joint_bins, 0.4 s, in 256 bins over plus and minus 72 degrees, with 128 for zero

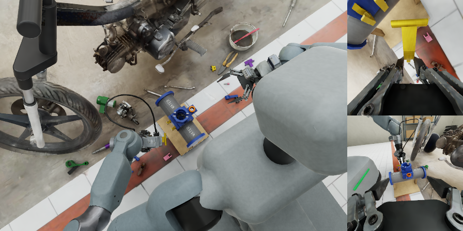R joints -74 17 -6 102 38 26 -43, 258 -139 302, 15 92 -35, 99 -16 -1, 100. L joints 50 -27 27 -108 27 8 49, 277 206 136, 7 -27 -96, -85 48 -20, 24. Camera 48 229 1376, 21 -13 -97, -53 -84 0

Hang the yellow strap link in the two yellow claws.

128 128 128 128 128 128 128 255 134 125 117 134 92 137 126 0
